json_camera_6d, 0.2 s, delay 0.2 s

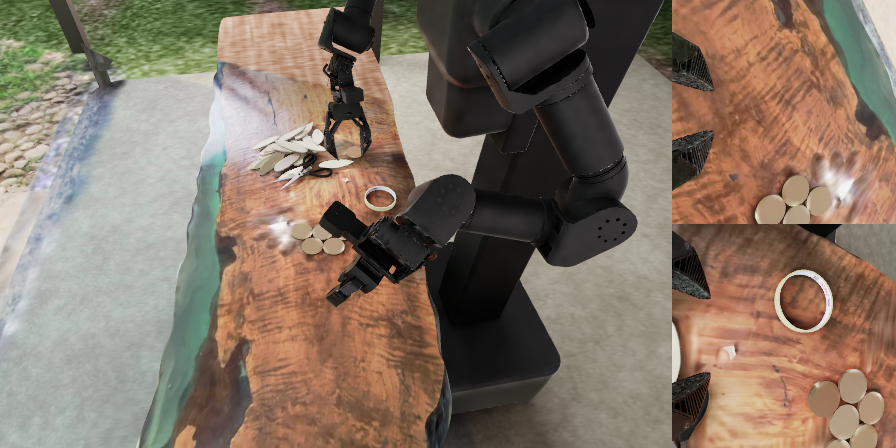R 40 -185 1322, 12 92 38, -96 20 -18, 71. L 1 134 956, -42 40 81, 50 -64 58, 40. Camera 917, 0 -66 -75
{"right": {"position": [0.040, -0.185, 1.322], "rotation": [0.246, 0.348, -0.905, -0.962, 0.204, -0.183], "gripper": 0.071}, "left": {"position": [0.001, 0.134, 0.956], "rotation": [-0.756, -0.652, -0.067, 0.504, -0.644, 0.576], "gripper": 0.040}}

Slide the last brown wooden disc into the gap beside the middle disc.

{"right": {"position": [0.052, -0.225, 1.360], "rotation": [0.293, 0.351, -0.889, -0.944, 0.251, -0.212], "gripper": 0.071}, "left": {"position": [0.001, 0.134, 0.956], "rotation": [-0.756, -0.651, -0.068, 0.504, -0.645, 0.575], "gripper": 0.040}}
